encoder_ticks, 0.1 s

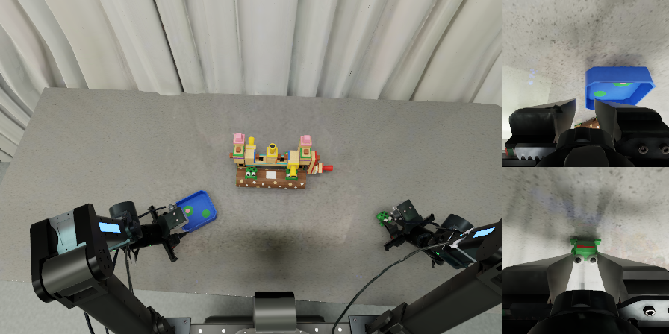R joints -43 120 37 11 -41 -65, 299 -373 28, 61 33 -72, -47 88 -1, 28. L joints 22 112 36 -9 41 82, 276 245 57, 31 -57 -77, 88 47 0, 25. Camera 55 30 936, 43 1 -90, -1 -100 -2
1556,3409,2472,2173,1583,1310,28,2304,3325,2454,1951,2511,2985,25

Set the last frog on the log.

1579,3342,2483,2073,1575,1331,0,2304,3325,2454,1951,2511,2985,25
